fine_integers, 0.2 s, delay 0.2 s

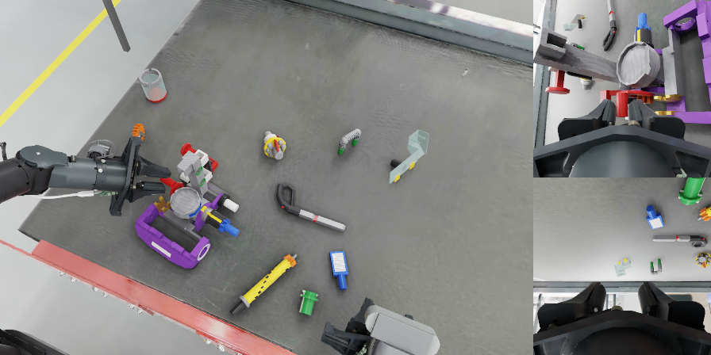R 281 -326 179, 83 -3 -56, 4 100 0, 37. L 407 134 93, 49 -63 -60, -68 15 -72, 14. Camera 131 -195 760, 46 17 -87, 35 -94 0
28110,-32587,17905,399,21698,-183,3655,40662,13420,9330,-14471,23108,-13636,1392

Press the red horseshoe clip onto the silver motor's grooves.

28122,-32591,17922,397,21685,-203,3644,40567,13357,7897,-14420,23238,-13547,0
